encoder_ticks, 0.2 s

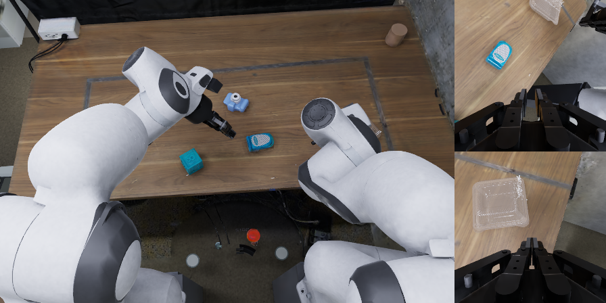R joints -14 -26 14 -168 -37 147 58, 351 -314 170, 15 -43 -89, -95 -31 -1, 1. L joints -10 -8 -7 -142 -48 124 14, 397 5 228, -16 -58 -80, -66 -54 52, 13. Camera -40 21 1085, 40 -1 -91, -7 -100 -2
1884,1757,2212,133,1627,3726,2702,1,1929,1962,1973,435,1503,3463,2213,13

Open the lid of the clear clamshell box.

1848,1791,2206,117,1558,3798,2682,0,1906,2040,1955,471,1392,3505,2185,13
